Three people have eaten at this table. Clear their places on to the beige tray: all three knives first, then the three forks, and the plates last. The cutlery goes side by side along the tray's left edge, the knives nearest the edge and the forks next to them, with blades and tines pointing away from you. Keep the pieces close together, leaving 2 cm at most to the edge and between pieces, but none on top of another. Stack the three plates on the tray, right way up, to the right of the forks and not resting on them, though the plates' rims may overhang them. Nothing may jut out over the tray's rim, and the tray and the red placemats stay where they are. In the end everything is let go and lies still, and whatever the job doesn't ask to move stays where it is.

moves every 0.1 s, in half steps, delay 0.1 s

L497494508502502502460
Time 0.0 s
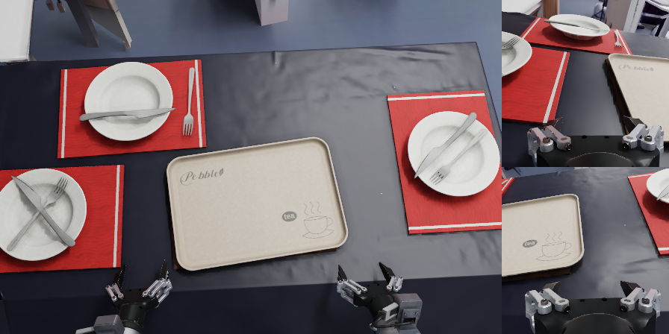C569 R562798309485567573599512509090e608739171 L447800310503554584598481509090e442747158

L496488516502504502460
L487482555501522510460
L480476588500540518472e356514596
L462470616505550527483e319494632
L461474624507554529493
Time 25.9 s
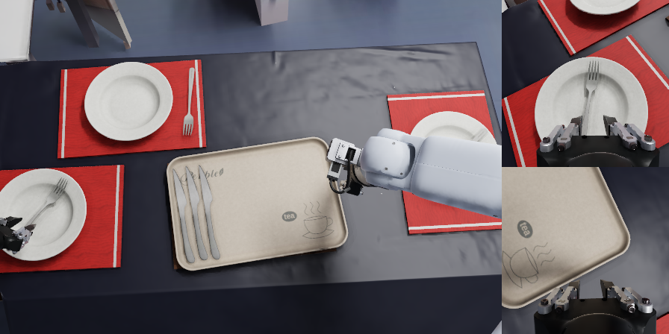C569 R557788355491596525523477595031e617656296 L386786327510589545591511459032e378688207

R632490538496460483500e494458479 L492514513486520513500
R637490536494458485500e494468485 L496510514497508506500
R641490537494456483500 L496506504
R639490536492458485500
R631492534489458487500
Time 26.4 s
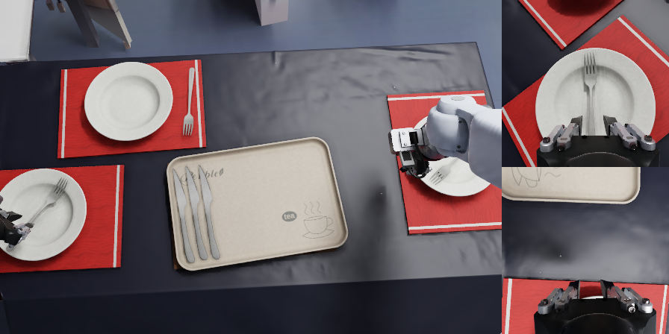C569 R588786363494598517480482596031e617649292 L384789329508593536584514447032e377690216

R629494535491456489500
R619500530489456491500
R614502527487458492500
R594506525487462494500e505552525
R580510522486466496500e503558525
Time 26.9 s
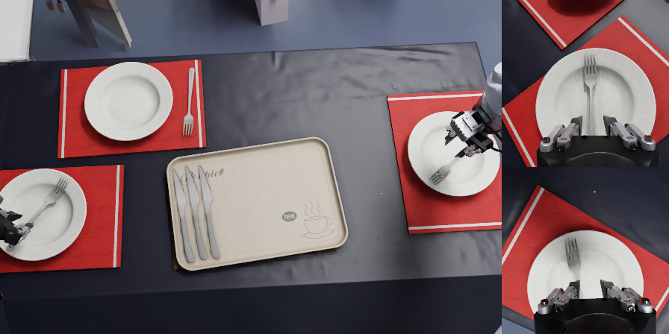C569 R616785370497600504441495581031e617655295 L384789329507593537584514447032e377690216

R545512515492480499500
R525514511498494498500
R504508502
hold
hold
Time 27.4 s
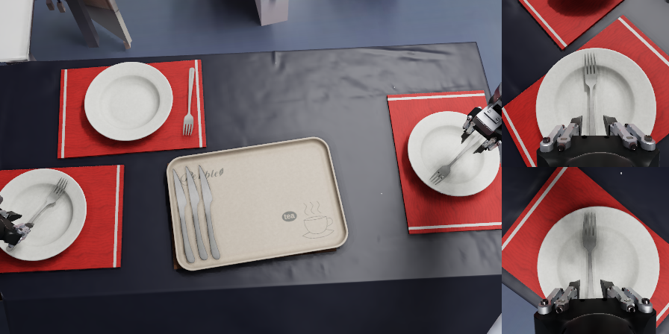C569 R624787372497600499431499573031e618663299 L384789329507593537584514447032e377690216

hold
L501514508
L502530514
L506536515
L505534511
L503522508
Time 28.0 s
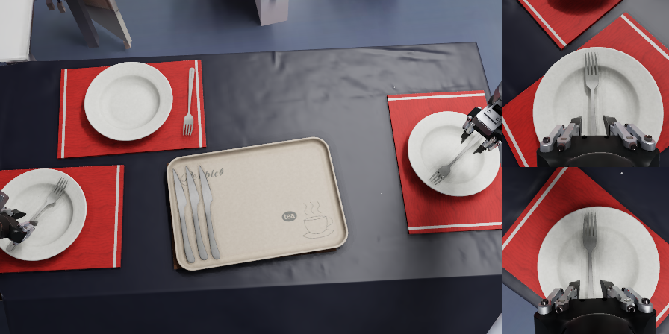C569 R624787372498600499431500573031e617663299 L385794331507593537584515447032e377690219

L502514504
L502506504500500498467
L502502500498500498467
L502500500498500500479
L502500500500500500493
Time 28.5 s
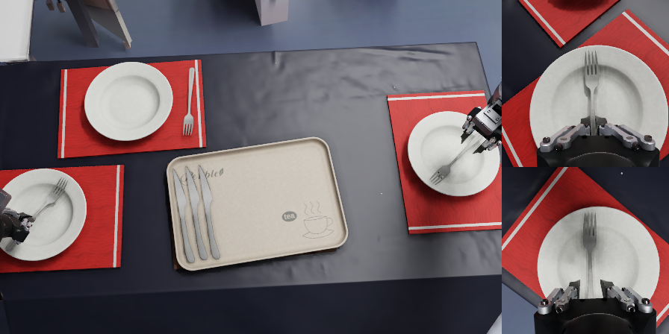C569 R624787372498600498431500573031e617663299 L385797332508593537584514447008e377691221

L502500500500500500493
L504500500500500500493
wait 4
L500490500
L500480500502500498493
L522456505509492495493
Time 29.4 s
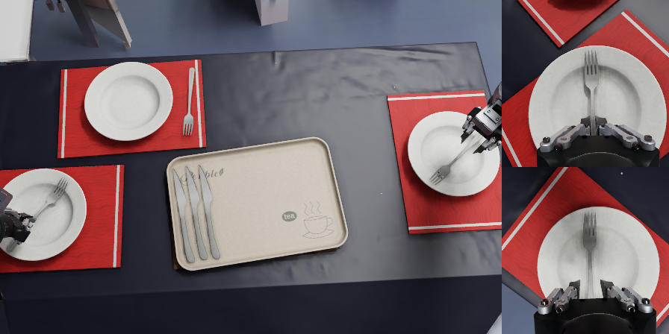C569 R624787372498600498431500573031e617663299 L385796332508593536584514447008e377691220

L543438507515486494493
L586448508519488490493
L612464507522488486493
L625482503514490487493
L625490501507490491493
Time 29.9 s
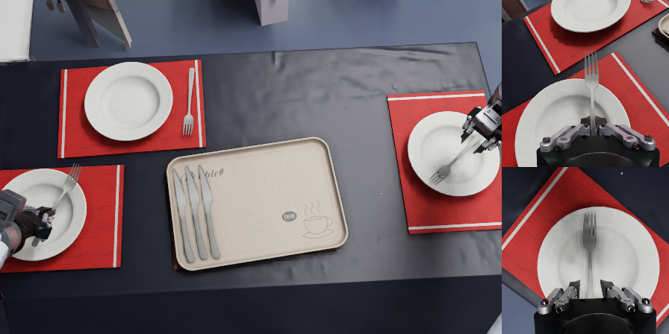C569 R624787372498600498431500573031e617663299 L402785334510586550591513461008e378689214

L625496503503490492493
L623498500499490494493
L617500502494492497493
L616500504494494497493
L616500506498492498493
